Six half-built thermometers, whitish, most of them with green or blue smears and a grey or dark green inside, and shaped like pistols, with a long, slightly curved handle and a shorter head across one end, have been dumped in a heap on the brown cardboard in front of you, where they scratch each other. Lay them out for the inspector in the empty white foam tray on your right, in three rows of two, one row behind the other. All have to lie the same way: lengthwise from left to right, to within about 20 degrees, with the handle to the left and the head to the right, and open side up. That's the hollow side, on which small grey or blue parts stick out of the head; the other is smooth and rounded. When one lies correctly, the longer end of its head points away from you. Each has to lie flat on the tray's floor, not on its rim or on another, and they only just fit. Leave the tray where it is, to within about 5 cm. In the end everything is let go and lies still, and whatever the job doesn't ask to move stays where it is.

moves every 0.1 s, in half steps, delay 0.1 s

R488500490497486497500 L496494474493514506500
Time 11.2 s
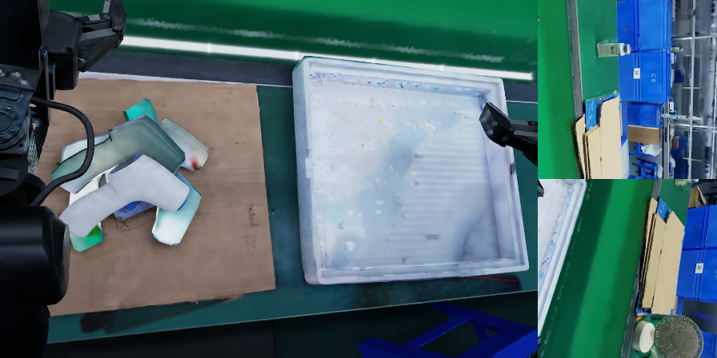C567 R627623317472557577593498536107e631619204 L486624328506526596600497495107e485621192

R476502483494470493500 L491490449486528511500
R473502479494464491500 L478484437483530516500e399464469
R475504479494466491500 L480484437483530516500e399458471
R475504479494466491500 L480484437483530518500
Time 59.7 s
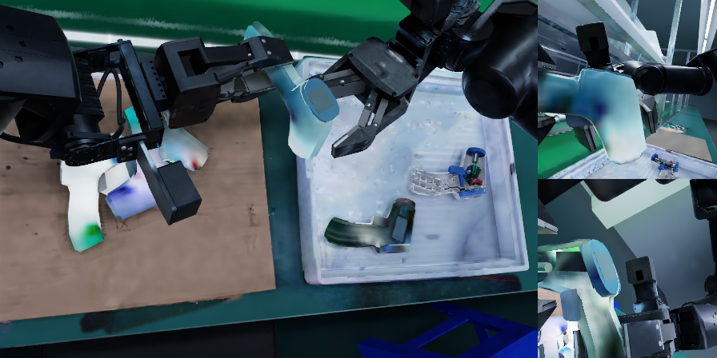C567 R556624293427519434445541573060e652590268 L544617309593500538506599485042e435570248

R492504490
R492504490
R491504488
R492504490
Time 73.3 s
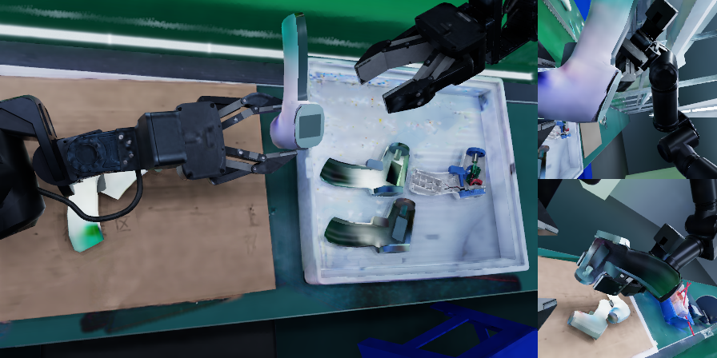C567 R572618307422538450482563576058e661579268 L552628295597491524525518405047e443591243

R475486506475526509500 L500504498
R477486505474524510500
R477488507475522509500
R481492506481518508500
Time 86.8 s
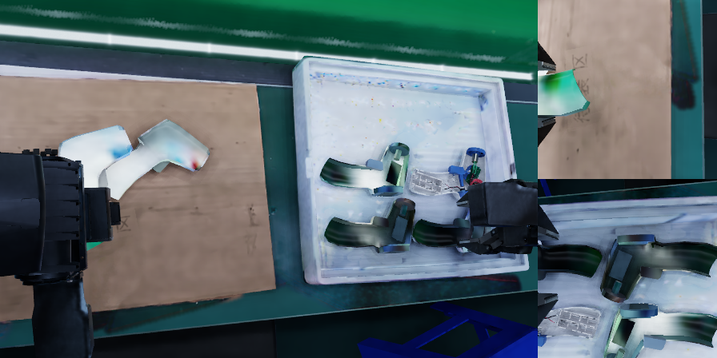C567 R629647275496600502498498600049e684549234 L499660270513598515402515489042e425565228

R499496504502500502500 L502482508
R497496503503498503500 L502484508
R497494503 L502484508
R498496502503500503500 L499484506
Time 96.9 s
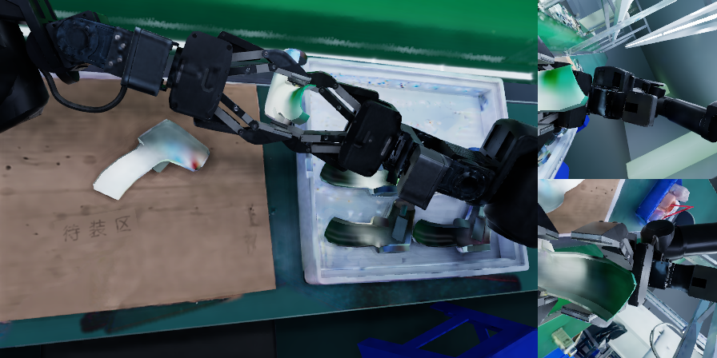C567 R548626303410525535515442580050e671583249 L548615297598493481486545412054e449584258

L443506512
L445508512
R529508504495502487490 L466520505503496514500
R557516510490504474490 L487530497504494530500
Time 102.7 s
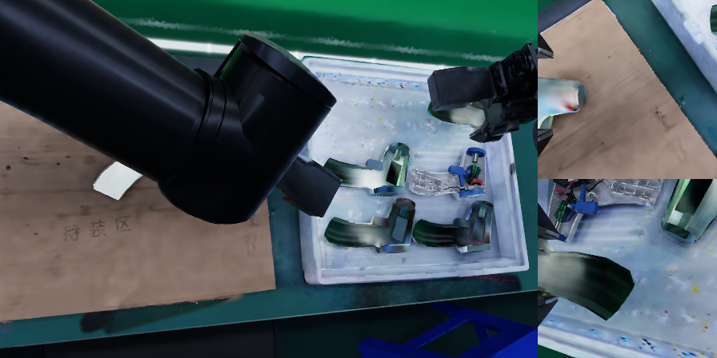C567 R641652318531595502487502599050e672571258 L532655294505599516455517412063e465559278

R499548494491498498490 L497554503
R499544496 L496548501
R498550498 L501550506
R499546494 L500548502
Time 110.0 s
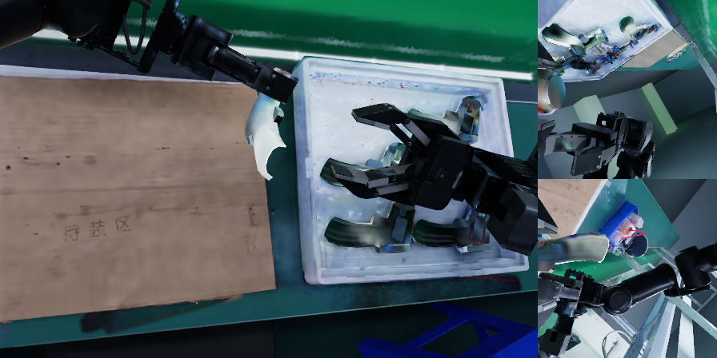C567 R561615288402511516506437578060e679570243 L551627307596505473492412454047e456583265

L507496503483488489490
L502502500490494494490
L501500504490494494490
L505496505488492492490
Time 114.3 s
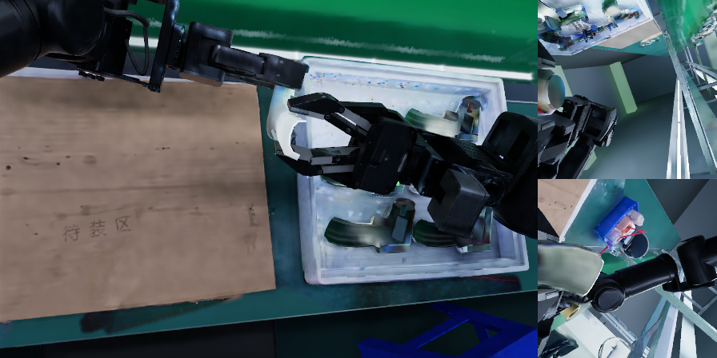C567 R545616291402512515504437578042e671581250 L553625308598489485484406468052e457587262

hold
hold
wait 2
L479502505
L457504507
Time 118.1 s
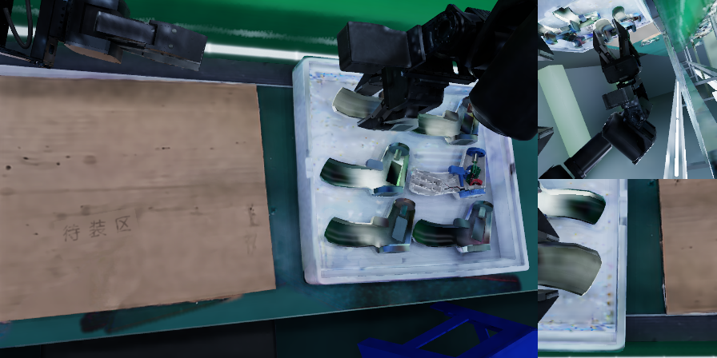C567 R590650314499600495496505600042e652572280 L525620308598489486484406468060e444579256

R508506508498502492490
R510506506498502492490
R510506506498502492490
R508504507498502492490
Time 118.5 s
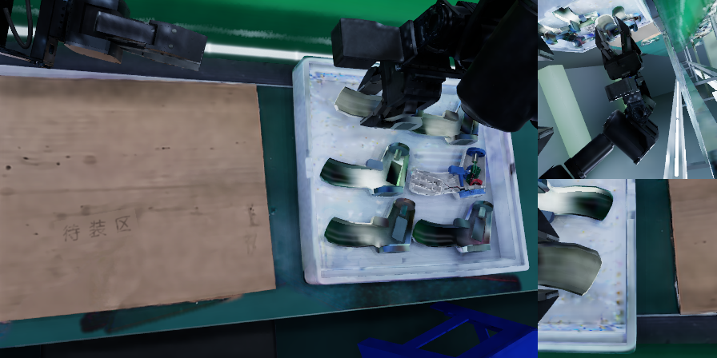C567 R592651315504600494498507600042e650571282 L525620308598489486484406468060e444579256

R508504507498502492490
R505502503
hold
hold
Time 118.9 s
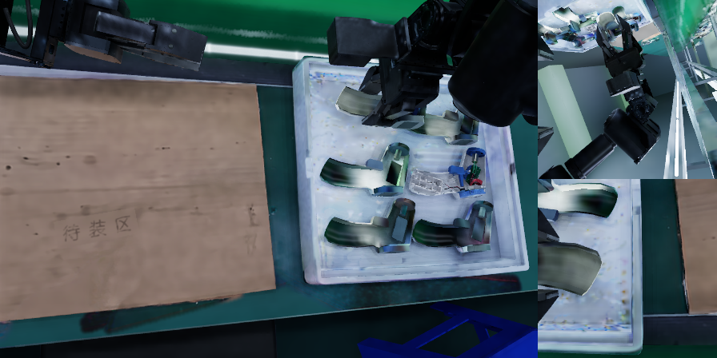C567 R593652316507599492499508600042e648571283 L525620308598489486484406468060e444579256

hold
R498528502503500503490
R497556503506500507490
R501564494
R502558491
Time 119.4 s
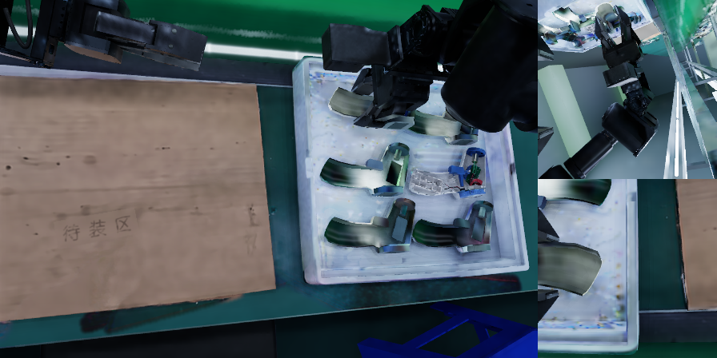C567 R592658317504600496498505600042e648574281 L525620308598489486484406468060e444579256

R499542496
R499532496
R498518500500500500514
R498506500500500500508
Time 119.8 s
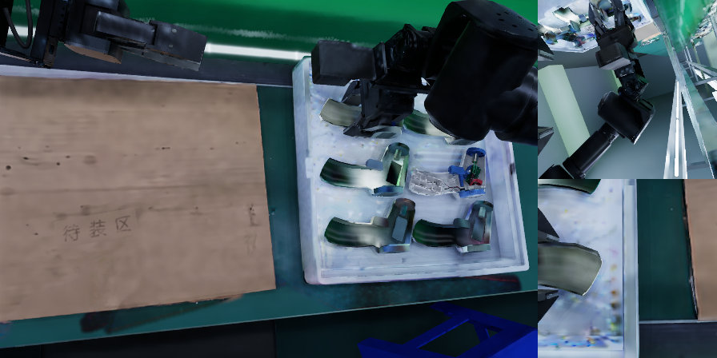C567 R593666316504600495499505600043e648578280 L525620308598489486484406468060e444579256

R498500500500500500505
hold
hold
hold
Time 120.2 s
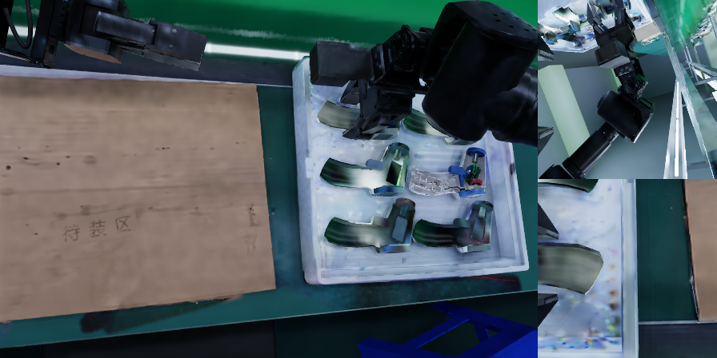C567 R593666316504600495499505600050e648577280 L525620308598489486484406468060e444579256

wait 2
R498472500
R498444502
R503416505
R509406504
R538410496
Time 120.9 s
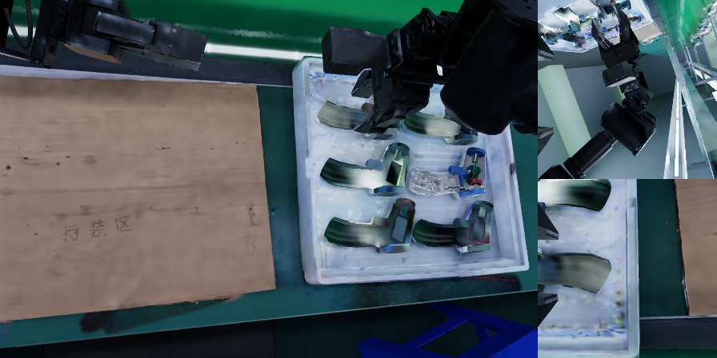C567 R593654315504600494499506600050e650573281 L525620308598489486484406468060e444579256

R563420486
R581428478
R581430476
R583432478
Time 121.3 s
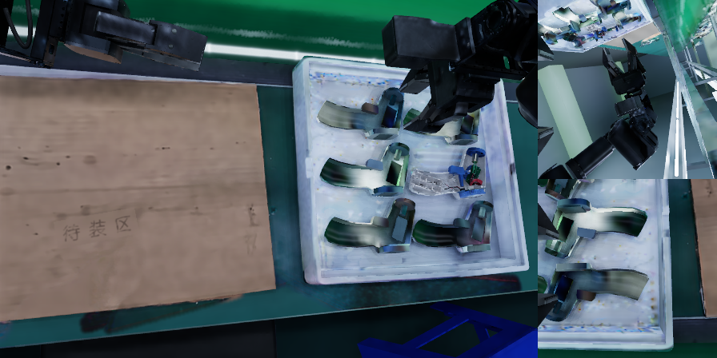C567 R604639312504600494498506600050e661562275 L525620308598489486484406468060e444579256

R584434480
R585434477
R585432475
R583432476
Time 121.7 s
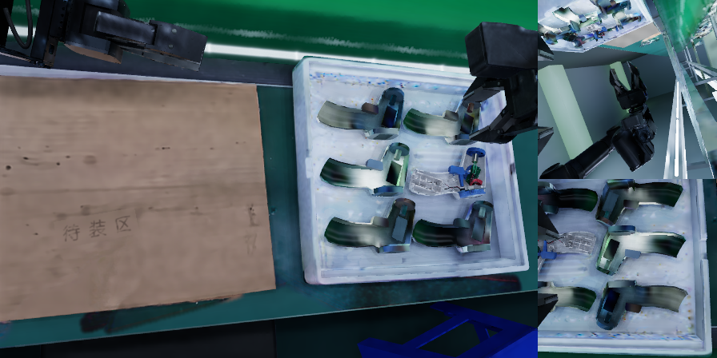C567 R621625306505600494498506600050e674552260 L525620308598489486484406468060e444579256

R581434478
R581434476
R583434476
R550460487
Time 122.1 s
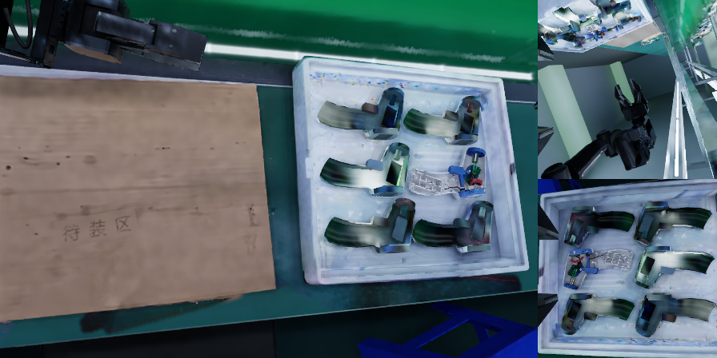C567 R637612301505600494498507600050e683549242 L525620308598489486484406468060e444579256

R518486498
hold
hold
hold
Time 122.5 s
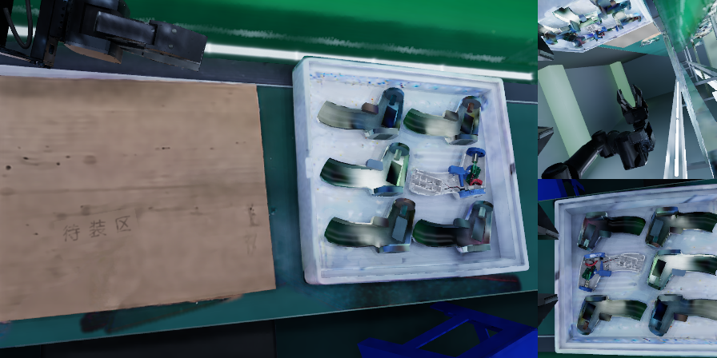C567 R641609300504600495499505600050e684549236 L525620308598489486484406468060e444579256

hold
hold
hold
hold
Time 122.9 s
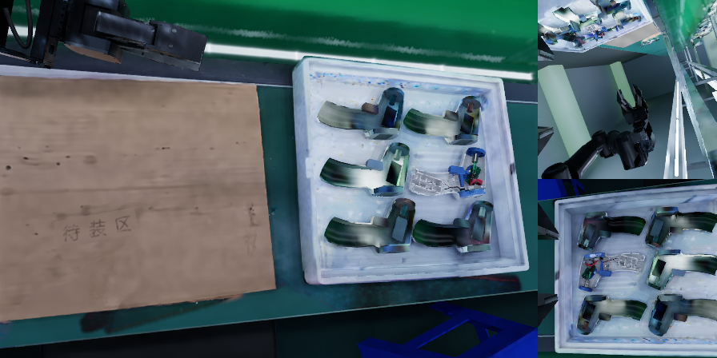C567 R641609300504600495499505600050e684549236 L525620308598489486484406468060e444579256

hold
hold
hold
hold
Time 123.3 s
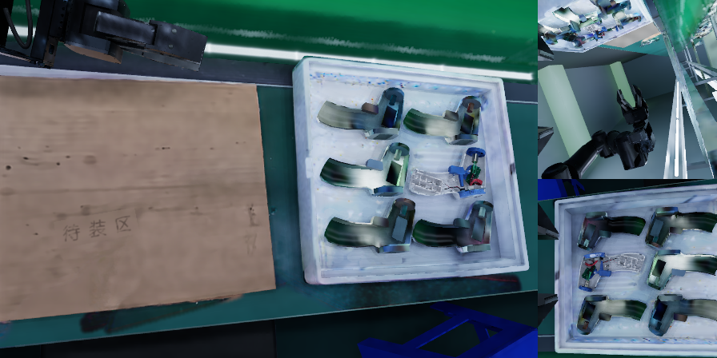C567 R641609300504600495499505600050e684549236 L525620308598489486484406468060e444579256

hold
hold
hold
hold
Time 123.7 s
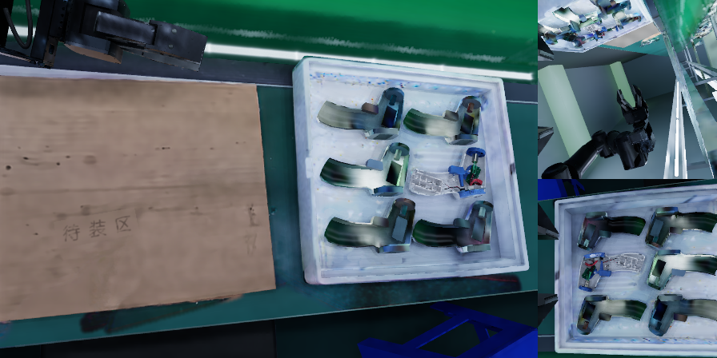C567 R641609300504600495499505600050e684549236 L525620308598489486484406468060e444579256

done
